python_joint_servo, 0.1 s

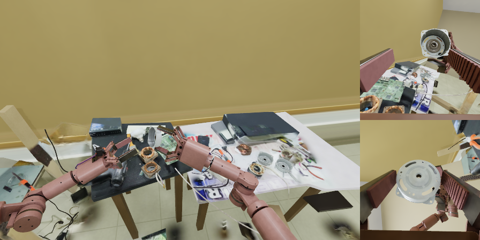R joints -85 114 90 -79 93 50 1, 485 80 269, 42 90 14, -24 26 -94, 72. L joints -83 -55 143 -108 -34 -36 -1, 473 163 246, 51 -84 20, -85 -46 27, 81. Torso joints 98. Base. Camera 55 -2 700, 77 0 -63, 0 -100 0
right.servo_j([-1.492, 1.984, 1.572, -1.370, 1.622, 0.879, 0.012])
right.gripper.move(0.072)
left.servo_j([-1.449, -0.955, 2.500, -1.879, -0.601, -0.635, -0.010])
left.gripper.move(0.081)
torso.move(0.098)
base.move(0.000, 0.000, 0.000)

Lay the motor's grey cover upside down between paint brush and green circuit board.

right.servo_j([-1.497, 1.991, 1.572, -1.370, 1.624, 0.875, 0.012])
right.gripper.move(0.032)
left.servo_j([-1.449, -0.953, 2.495, -1.892, -0.606, -0.626, -0.006])
